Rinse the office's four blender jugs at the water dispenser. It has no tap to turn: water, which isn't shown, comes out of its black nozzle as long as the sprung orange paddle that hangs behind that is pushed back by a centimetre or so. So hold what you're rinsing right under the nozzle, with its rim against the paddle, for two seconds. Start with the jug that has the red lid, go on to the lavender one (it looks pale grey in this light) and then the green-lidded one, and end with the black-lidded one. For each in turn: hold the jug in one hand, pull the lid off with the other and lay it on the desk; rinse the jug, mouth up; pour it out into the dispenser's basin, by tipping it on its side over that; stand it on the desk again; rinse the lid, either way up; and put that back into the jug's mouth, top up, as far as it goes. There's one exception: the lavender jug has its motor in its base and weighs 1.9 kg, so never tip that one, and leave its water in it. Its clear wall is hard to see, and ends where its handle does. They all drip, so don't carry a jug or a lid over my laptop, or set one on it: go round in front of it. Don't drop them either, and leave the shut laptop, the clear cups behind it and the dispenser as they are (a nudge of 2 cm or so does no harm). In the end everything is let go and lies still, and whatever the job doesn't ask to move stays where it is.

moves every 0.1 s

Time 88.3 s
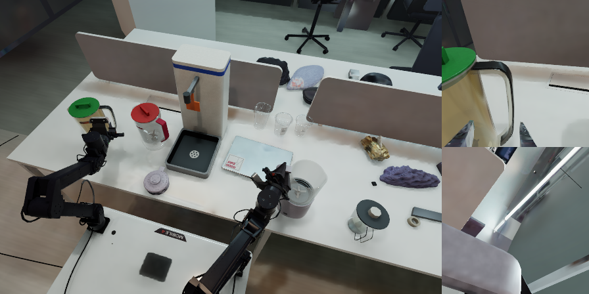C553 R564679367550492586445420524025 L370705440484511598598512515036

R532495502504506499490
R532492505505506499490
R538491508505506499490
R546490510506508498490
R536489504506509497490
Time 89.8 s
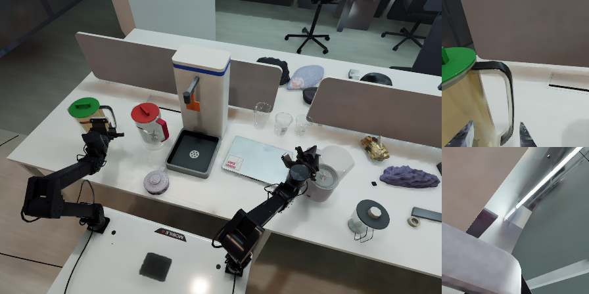C553 R596683390559491580449419529025 L370705440484511598598512515036

R529497526506507498490
R522506516505506498490
R516515505505506498490
R513522499505506498490
R511528496504506498490
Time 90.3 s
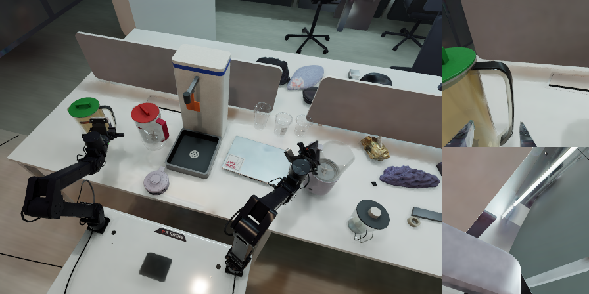C553 R600688398559488580448419527025 L370705440484511598598512515036

R511527495503506500490
R510523495502506501490
R510516495502506501490
R509510494503505500490
R508508495503505500490
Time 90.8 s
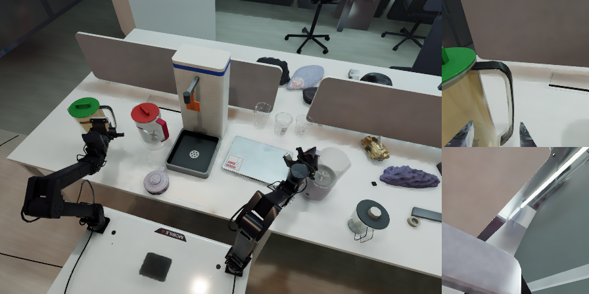C553 R601697398561492579451418530025 L370705440484511598598512515036

R508510495502505501490
R509514495501505501490
R509516495501505502490
R509516496501505502490
R509515496501505502490
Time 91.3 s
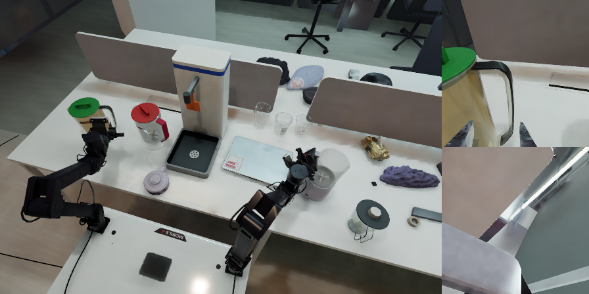C553 R602699398561493579451418531025 L370705440484511598598512515036

R509516495500505503490
R509518495500505503490
R509518495500505503490
R509517495500505503490
R509517495500505503490
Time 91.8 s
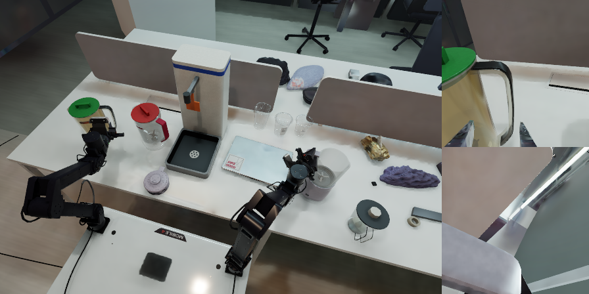C553 R602699398561493579451419530025 L370705440484511598598512515036

R509517495500505503490
R509517495500505503490
R509517495500505503490
R507515495499504504490
R507514495499504504490
R507514495499503504490
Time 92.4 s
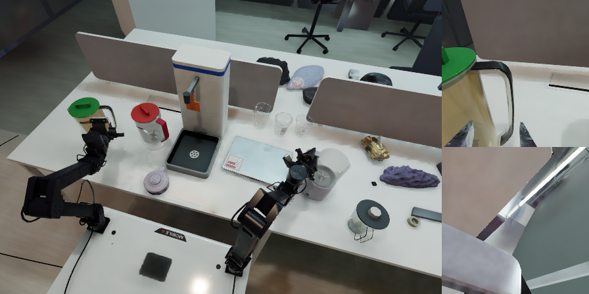C553 R602699398561490579450419529025 L370705440484511598598512515036

R506513496499503504490
R506512496498503504490
R506513496498503504490
R506512496498503504490
R506512497498503504490
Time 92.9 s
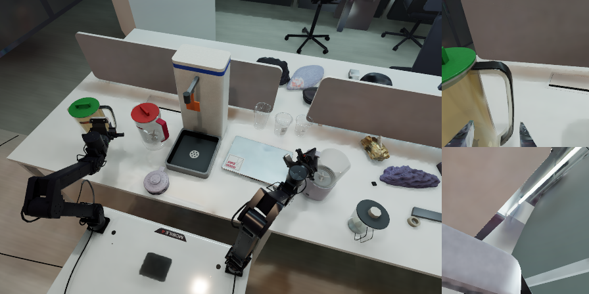C553 R602699398562489578450418528025 L370705440484511598598512515036

R505512497497502504490
R504511498497502504490
R504512498497502504490
R504512498497502504490
R504512498497502504490
R504511498500499510514
R503510499504495517514
R501511500506492523513
R496520506505488527500
